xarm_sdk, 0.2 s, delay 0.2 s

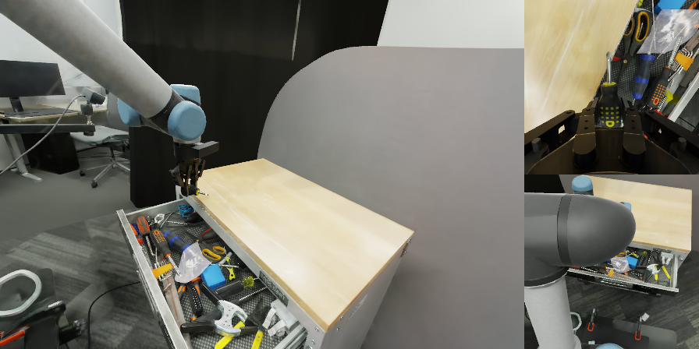R 554 236 42, 0 0 -100, -90 -44 0, 29. Camera 316 -367 383, 61 68 -40, 77 -63 9
arm.set_servo_cartesian([554.3, 236.3, 42.4, 179.7, 0.0, -63.9])
arm.set_gripper_position(286)

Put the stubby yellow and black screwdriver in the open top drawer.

arm.set_servo_cartesian([503.8, 282.4, 31.7, 179.8, 0.0, -43.7])
arm.set_gripper_position(5)
